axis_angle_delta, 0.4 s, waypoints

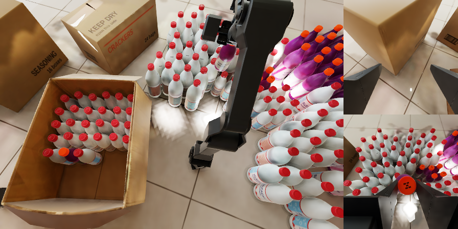R 292 -525 399, 59 -31 -75, -47 -88 0, 26. L 348 397 287, 76 0 -64, 0 -100 -1, 86. Camera -72 -260 757, 39 -8 -92, -18 -98 1

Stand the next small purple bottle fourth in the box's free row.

right position: -1.5 13.5 1.0; rotation: -0.03 -0.13 0.99 28.2; gripper: 1.2
left position: 0.0 -0.1 0.1; rotation: -0.18 -0.83 -0.53 0.2; gripper: 8.6
